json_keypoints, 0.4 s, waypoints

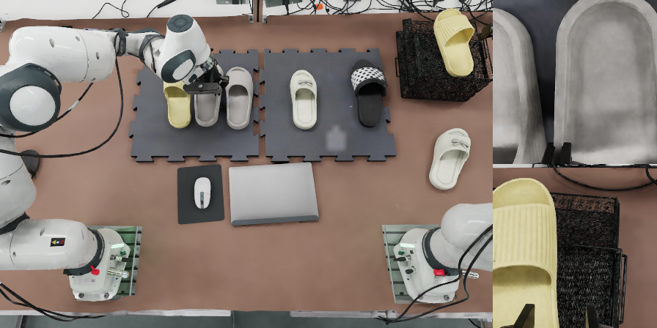R 664 -759 238, 44 4 -90, 1 -100 -4, 45. L 571 154 81, 3 -16 -99, 8 99 -15, 8. Camera -44 24 1036, 32 2 -95, 0 -100 -2
{"right": {"points": [611.0, -764.0, 345.3, 663.2, -726.4, 239.0, 663.8, -791.0, 236.1]}, "left": {"points": [567.1, 172.2, 199.6, 571.9, 167.2, 79.0, 569.8, 139.9, 83.3]}}

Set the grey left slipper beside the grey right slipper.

{"right": {"points": [616.3, -762.6, 344.7, 668.8, -724.5, 238.7, 669.3, -789.3, 235.5]}, "left": {"points": [566.5, 173.5, 199.1, 570.3, 165.7, 79.0, 569.0, 146.0, 81.9]}}
